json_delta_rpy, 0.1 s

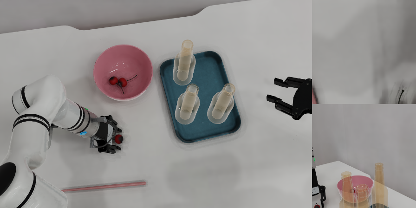R 374 -253 194, 58 75 -31, 79 -61 0, 35. L 376 112 21, -7 -35 -93, 98 -21 0, 38. Camera 120 57 1033, 31 -6 -95, -18 -98 0

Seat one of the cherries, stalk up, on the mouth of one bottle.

{"right": {"grip": 0.55}, "left": {"position": {"x": -0.5, "y": 0.0, "z": -0.7}, "grip": 0.61}}
